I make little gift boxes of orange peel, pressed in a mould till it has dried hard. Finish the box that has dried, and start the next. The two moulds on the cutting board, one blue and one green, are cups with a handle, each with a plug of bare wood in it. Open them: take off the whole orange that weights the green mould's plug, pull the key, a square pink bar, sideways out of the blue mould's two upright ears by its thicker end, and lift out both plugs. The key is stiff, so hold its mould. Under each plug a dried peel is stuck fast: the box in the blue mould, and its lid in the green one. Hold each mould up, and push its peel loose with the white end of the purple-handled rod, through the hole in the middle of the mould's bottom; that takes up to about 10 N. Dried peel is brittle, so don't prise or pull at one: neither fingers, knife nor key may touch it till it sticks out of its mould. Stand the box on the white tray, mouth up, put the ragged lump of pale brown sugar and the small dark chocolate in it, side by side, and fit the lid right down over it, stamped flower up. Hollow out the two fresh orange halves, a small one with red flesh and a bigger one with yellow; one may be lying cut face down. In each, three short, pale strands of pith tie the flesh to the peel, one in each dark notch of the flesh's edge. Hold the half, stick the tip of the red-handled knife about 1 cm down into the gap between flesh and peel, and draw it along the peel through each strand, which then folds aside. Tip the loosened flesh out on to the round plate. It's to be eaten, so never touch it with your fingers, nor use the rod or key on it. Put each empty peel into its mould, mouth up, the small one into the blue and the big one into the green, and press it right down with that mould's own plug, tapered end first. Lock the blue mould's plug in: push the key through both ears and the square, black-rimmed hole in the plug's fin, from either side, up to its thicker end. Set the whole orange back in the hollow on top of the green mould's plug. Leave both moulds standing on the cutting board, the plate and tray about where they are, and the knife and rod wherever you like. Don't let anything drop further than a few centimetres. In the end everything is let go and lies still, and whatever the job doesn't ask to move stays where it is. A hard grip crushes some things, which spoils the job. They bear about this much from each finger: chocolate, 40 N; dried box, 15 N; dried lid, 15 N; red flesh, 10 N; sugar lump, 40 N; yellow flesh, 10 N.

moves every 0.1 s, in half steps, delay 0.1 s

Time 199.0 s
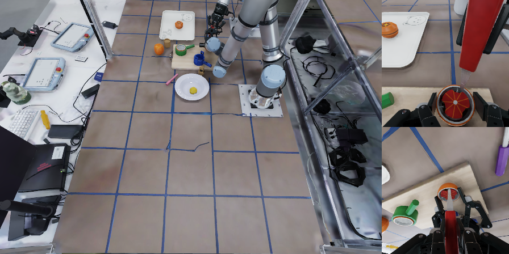C561 R545716557469579447588502452018 L543739555500564577600500501058

R503510501
R503510501
R503512501
R502510499
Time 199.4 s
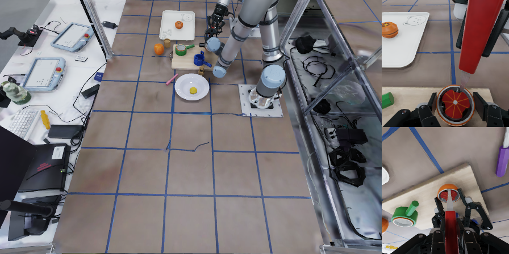C561 R546716557469579447588502452018 L543739555500564577600500501058

R500508500
R500506500
hold
hold
